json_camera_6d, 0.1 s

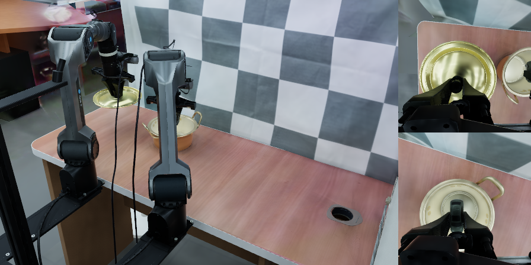R -87 -42 1281, 4 78 63, 96 14 -24, 26. L -285 -138 1332, 5 80 59, 90 22 -38, 22. Camera 666, 1 -88 -48
{"right": {"position": [-0.087, -0.042, 1.281], "rotation": [0.273, -0.616, 0.739, 0.961, 0.140, -0.239], "gripper": 0.026}, "left": {"position": [-0.285, -0.138, 1.332], "rotation": [0.442, -0.551, 0.708, 0.895, 0.225, -0.385], "gripper": 0.022}}

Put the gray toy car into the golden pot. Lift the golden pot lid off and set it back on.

{"right": {"position": [-0.089, -0.010, 1.298], "rotation": [0.273, -0.604, 0.748, 0.961, 0.137, -0.241], "gripper": 0.013}, "left": {"position": [-0.285, -0.138, 1.332], "rotation": [0.442, -0.551, 0.708, 0.896, 0.225, -0.384], "gripper": 0.009}}
